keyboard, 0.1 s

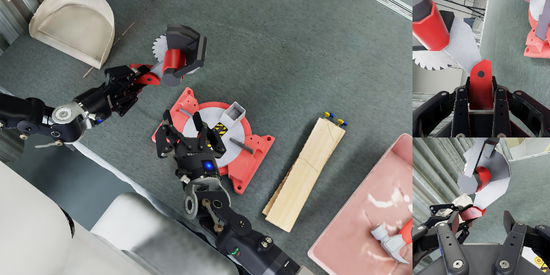R -51 887 317, -27 25 93, 86 49 12, 65. L -142 957 438, 73 23 64, -1 94 -33, 33. Camera 1102, 0 96 29, 100 0 0

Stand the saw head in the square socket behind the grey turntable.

R> a2 r6 s3 e3 j2 L> d1 r5 s2 i4 x33
